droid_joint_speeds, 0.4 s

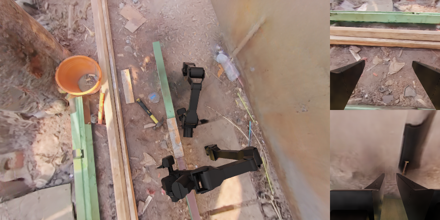R joints 72 125 90 -56 3 -112, 137 70 6, 5 -3 -100, -6 100 -3, 20. L joints 1 70 74 -43 0 1, 355 317 280, 76 1 -64, 1 -100 -1, 86. Camera 285 110 957, -4 -17 -98, -97 25 0

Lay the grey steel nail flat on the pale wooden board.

[0.02, 0.02, 0.04, -0.01, 0.03, 0.05, 0.77, 0.00, 0.00, 0.00, 0.00, 0.00, 0.00, 0.00]
